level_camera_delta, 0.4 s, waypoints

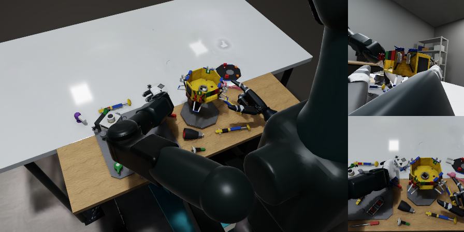R 201 748 712, -92 -35 16, 21 -12 97, 96, tips -20 14 210, -14 127 207, -28 67 143, -46 80 131, -69 89 130. L -104 886 733, -45 88 18, 38 0 93, 9, tips 9 79 216, 3 110 212, 16 73 153, 34 84 140, 58 94 142. Camera 901, 0 78 63, 100 0 0

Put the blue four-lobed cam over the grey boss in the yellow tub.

L501465504498507496491
